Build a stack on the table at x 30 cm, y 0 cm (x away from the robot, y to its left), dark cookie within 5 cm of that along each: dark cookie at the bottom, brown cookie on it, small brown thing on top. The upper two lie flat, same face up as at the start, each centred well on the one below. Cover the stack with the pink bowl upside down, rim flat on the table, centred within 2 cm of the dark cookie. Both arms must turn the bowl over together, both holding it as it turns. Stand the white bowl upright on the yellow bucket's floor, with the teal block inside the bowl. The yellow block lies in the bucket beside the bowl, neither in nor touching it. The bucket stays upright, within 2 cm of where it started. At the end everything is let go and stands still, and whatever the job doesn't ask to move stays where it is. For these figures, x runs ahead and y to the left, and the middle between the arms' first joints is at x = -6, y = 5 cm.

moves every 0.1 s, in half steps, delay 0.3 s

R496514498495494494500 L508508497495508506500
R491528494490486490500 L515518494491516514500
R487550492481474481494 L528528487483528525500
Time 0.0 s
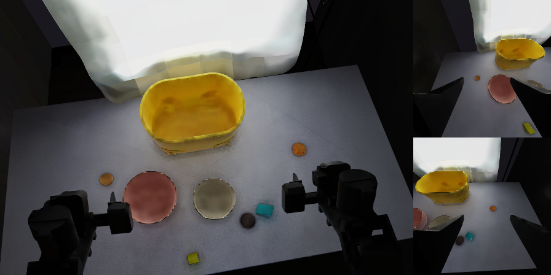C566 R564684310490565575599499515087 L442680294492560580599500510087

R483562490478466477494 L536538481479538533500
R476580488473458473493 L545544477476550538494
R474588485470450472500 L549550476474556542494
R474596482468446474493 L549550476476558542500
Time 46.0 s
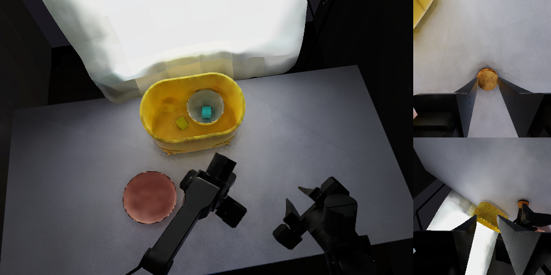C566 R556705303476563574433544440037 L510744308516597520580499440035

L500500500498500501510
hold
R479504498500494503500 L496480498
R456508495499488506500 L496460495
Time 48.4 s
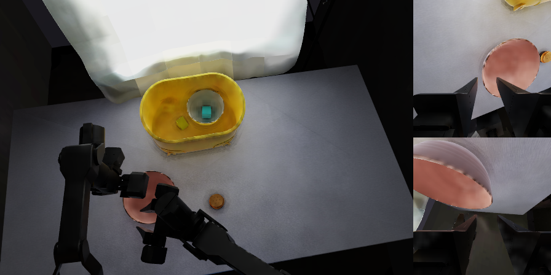C566 R459724290423560524483516403037 L447726308518598501598482490035

R502516499 L498518501
R502532496 L500532503
R499538496 L502538503
R500538497 L501538502
R500530500 L500530503
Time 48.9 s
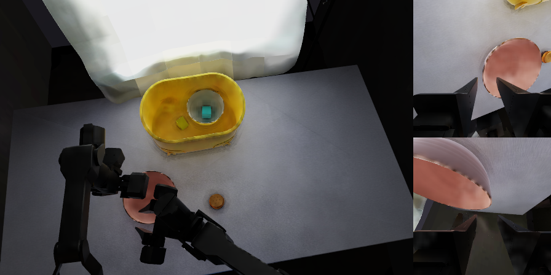C566 R458726290423559524483516403037 L447728307518598501598482490035

R500520500 L501522502
R498510501 L501514502
R500508500 L500510500
R500508500499500498463 L503504500502500499465
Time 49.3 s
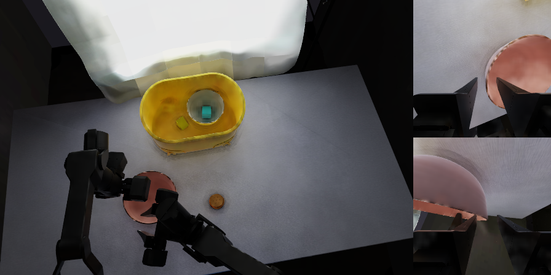C566 R458732289423559523483516403037 L447735308518598501598482490035

R500504500499500498463 L500506500499500498465
R500500500498500501479 L500500500499500498480
R501500502501500502494 L501498502500500500495
R500502497500500500494 L501498502500500500495
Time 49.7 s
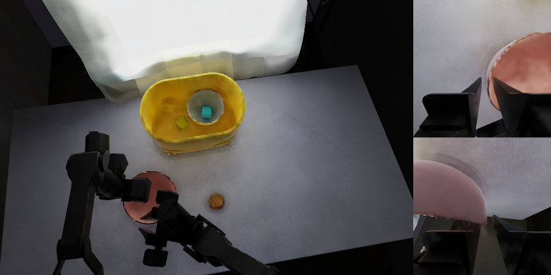C566 R458734289423560523483516403014 L447737308518598501598482490013

R500500500500500500494 L502502499500500500495
hold
hold
hold
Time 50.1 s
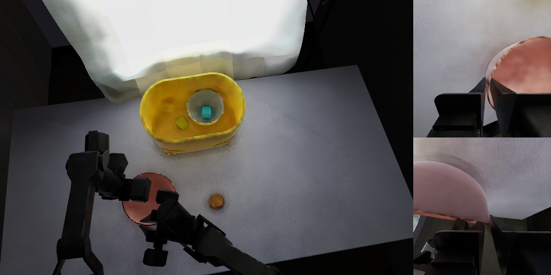C566 R458734289423559523483516403006 L447736308518598501598482490006

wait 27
R500486500 L500488500
R502476499 L500474500
R507456502506502498494 L505450504507500500495
R510444500512502499494 L512436503513502498495
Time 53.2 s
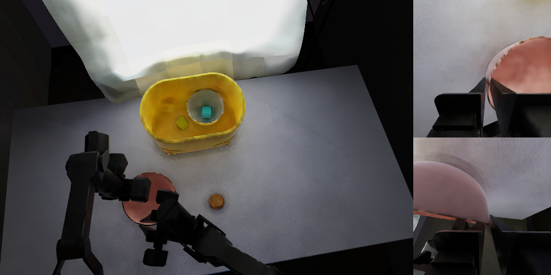C566 R458734289423559523483516403006 L447736308518598501598482490006

R524432505525502497494 L525416504526502495495
R535430504536502491494 L535406504537502493495
R544428510547504490494 L549400509547504490495
R553436515555506490494 L553402511555504490495
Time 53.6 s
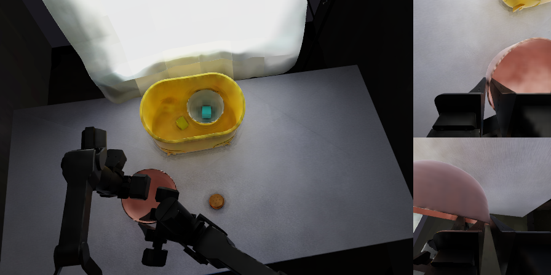C566 R460725289424559527483521404006 L449726308519598506598481489006

R555438521559506489494 L554408513558506487495
R555444521558506487494 L551410512558504487495
R553444525558506487494 L551414512558504487495
R553444528559506489494 L548414512559504489495
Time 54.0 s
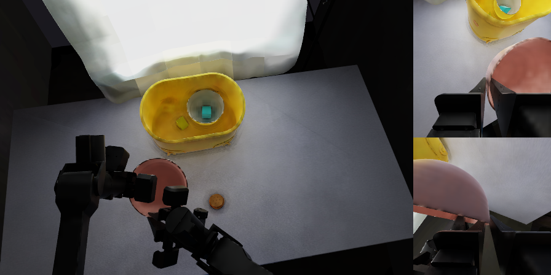C566 R469711292428552547484553417006 L458707310526589538596480480006

R550440531559504489494 L548416512558506487495
R550438535558506487495 L545414511558506487495
R548432534558506487495 L543410511559506486495
R546426536559506489495 L542412509557504486495
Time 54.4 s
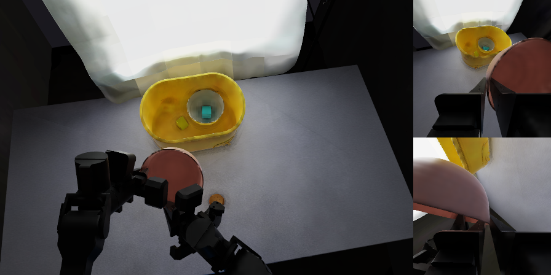C566 R479701297434535566488582444006 L468690313534564568594482470006

R546420538559506489495 L537410510557504486495
R546420538559506486495 L533408508558506487495
R543412538559508486495 L532410506557506486495
R540408538559508486495 L529408506557506486495
